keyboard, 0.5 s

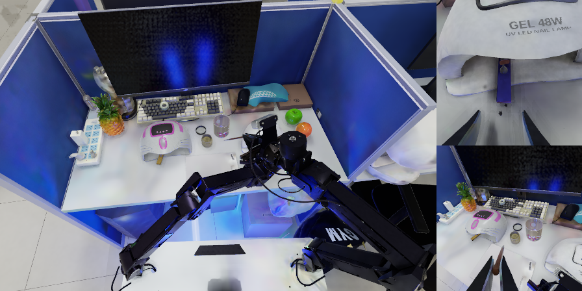R 90 567 425, -59 30 75, 81 16 56, 6. L 186 856 523, 12 59 80, 99 0 -15, 42. Camera 886, 0 82 57, 100 0 0

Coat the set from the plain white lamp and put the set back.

R> x6 L> d8 f9 w19 k1 e1
